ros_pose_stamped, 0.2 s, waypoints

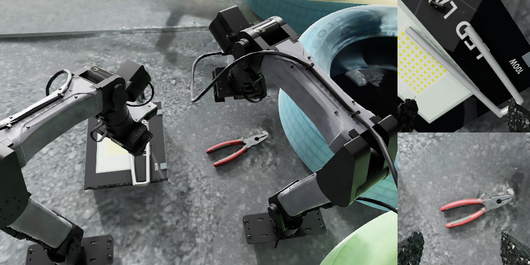R 255 -165 239, 33 1 -94, -1 -100 -1, 65. L 219 98 137, 9 -3 -100, -66 -75 -4, 75. Camera -230 -11 850, 54 -8 -84, -14 -99 0
right_pose: {position: {x: 0.2547, y: -0.1649, z: 0.2391}, orientation: {x: -0.985, y: 0.008, z: -0.170, w: 0.006}}
right_gripper: {position: 0.0650}
left_pose: {position: {x: 0.2195, y: 0.0980, z: 0.1366}, orientation: {x: -0.934, y: 0.354, z: -0.049, w: 0.003}}
left_gripper: {position: 0.0751}

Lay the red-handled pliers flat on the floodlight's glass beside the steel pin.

right_pose: {position: {x: 0.2556, y: -0.2069, z: 0.2600}, orientation: {x: -0.980, y: -0.011, z: -0.199, w: 0.000}}
right_gripper: {position: 0.0655}
left_pose: {position: {x: 0.2286, y: 0.0517, z: 0.1330}, orientation: {x: -0.921, y: 0.385, z: -0.058, w: -0.008}}
left_gripper: {position: 0.0763}
